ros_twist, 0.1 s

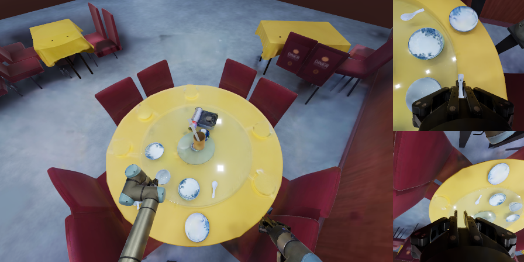R 369 -303 407, 46 1 -89, -1 100 0, 19. L 516 317 132, -14 -22 -97, -88 47 3, 11. Camera 312 24 1224, 55 3 -83, 5 -100 0

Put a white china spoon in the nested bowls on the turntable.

right_twist: {linear: {x: 0.000, y: 0.000, z: 0.000}, angular: {x: 0.00, y: 0.00, z: 0.00}}
right_gripper: {position: 0.020}
left_twist: {linear: {x: -0.120, y: 0.249, z: -0.018}, angular: {x: -0.31, y: 0.08, z: 0.35}}
left_gripper: {position: 0.000}
